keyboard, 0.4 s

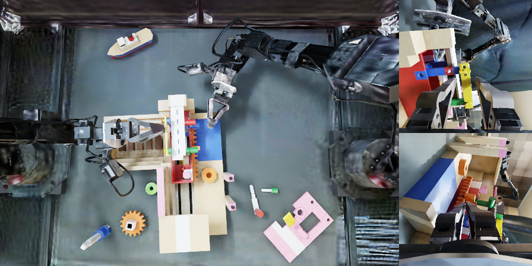R 33 615 106, -39 23 -89, 1 -97 -25, 0. L -89 541 74, 100 1 3, 1 -100 -8, 30. Camera 699, 0 99 12, 100 0 0

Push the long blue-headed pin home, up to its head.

R> a9 w1
